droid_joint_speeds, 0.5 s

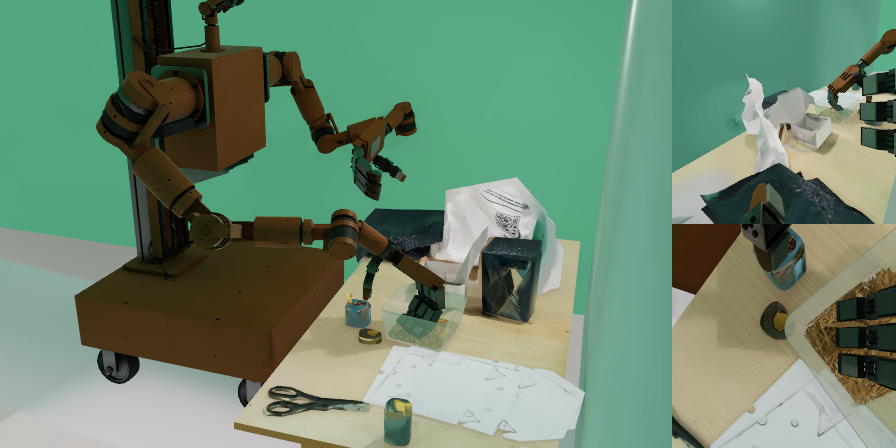R joints 139 -88 -116 -45 49 47 -40, 525 -129 79, -61 -37 -71, -80 30 53, 84, tips -131 -39 142, -187 -136 128, -162 -164 122, -141 -193 113. L joints -97 -54 -119 84 -105 -135 -20, 411 432 268, 93 2 -36, 15 -93 32, 121, tips -131 38 143, -217 178 106, -192 209 104, -162 233 93. Camera 982 -1742 915, -32 88 -34, 94 34 0

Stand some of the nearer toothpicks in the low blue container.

[0.01, -0.01, 0.00, 0.04, 0.01, -0.02, -0.01, 0.26, 0.000, 0.000, 0.000, 0.000, 0.000, 0.000, 0.002, 0.001, 0.002, 0.000, 0.000, 0.000, 0.00, 0.00, 0.00, 0.00, 0.00, 0.00, 0.00, 0.00, 0.000, 0.000, 0.000, 0.000, 0.000, 0.000, 0.000, 0.000, 0.000, 0.000, 0.000, 0.000]
